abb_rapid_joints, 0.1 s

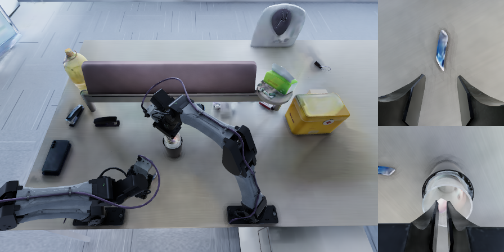R joints 47 118 110 -62 -6 -11, 296 27 145, 16 33 -93, 86 -50 -3, 11. L joints -74 49 22 -28 -30 -35, 119 132 61, 61 -34 -71, -49 -87 0, 46. Camera -177 -48 954, 55 -1 -84, -1 -100 0
T_ROB_R: MoveAbsJ [47.1,117.7,110.3,-61.6,-6.4,-11.1], vmax, fine, tool0;
T_ROB_R: g_MoveTo 10.8;
T_ROB_L: MoveAbsJ [-74.2,49.4,22.5,-28.0,-29.9,-35.5], vmax, fine, tool0;
T_ROB_L: g_MoveTo 46.4;

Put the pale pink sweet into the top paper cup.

T_ROB_R: MoveAbsJ [47.2,116.8,105.4,-55.4,-4.8,-11.1], vmax, fine, tool0;
T_ROB_R: g_MoveTo 0.0;
T_ROB_L: g_MoveTo 46.1;
